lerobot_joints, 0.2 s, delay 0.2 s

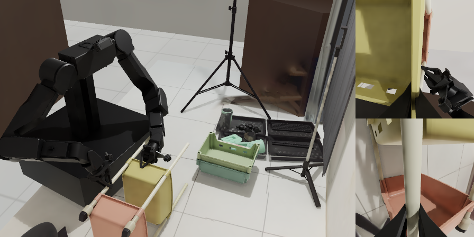R joints 2 53 20 -113 12 48 35, 436 -305 296, 52 10 -85, 84 10 53, 14. L joints 27 -12 -63 73 115 -4 -30, 489 -131 299, 13 -98 -17, 3 -17 98, 2. Torso joints 312. Base. Camera 1262 -1081 1403, -43 70 -56, 85 52 0
{"right_j1.pos": 2.4, "right_j2.pos": 53.3, "right_j3.pos": 20.4, "right_j4.pos": -113.1, "right_j5.pos": 12.0, "right_j6.pos": 48.2, "right_j7.pos": 34.6, "right_grip.pos": 14, "left_j1.pos": 27.1, "left_j2.pos": -12.4, "left_j3.pos": -62.8, "left_j4.pos": 72.6, "left_j5.pos": 115.5, "left_j6.pos": -4.2, "left_j7.pos": -29.7, "left_grip.pos": 2, "t1.pos": 312.2, "forward.pos": 0.0, "left.pos": 0.0, "turn_left.pos": 0.0}

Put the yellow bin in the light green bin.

{"right_j1.pos": 1.6, "right_j2.pos": 53.1, "right_j3.pos": 20.5, "right_j4.pos": -112.7, "right_j5.pos": 11.0, "right_j6.pos": 50.0, "right_j7.pos": 36.2, "right_grip.pos": 0, "left_j1.pos": 26.1, "left_j2.pos": -14.1, "left_j3.pos": -62.5, "left_j4.pos": 74.0, "left_j5.pos": 115.5, "left_j6.pos": -5.0, "left_j7.pos": -30.0, "left_grip.pos": 0, "t1.pos": 312.2, "forward.pos": 0.0, "left.pos": 0.0, "turn_left.pos": -0.1}
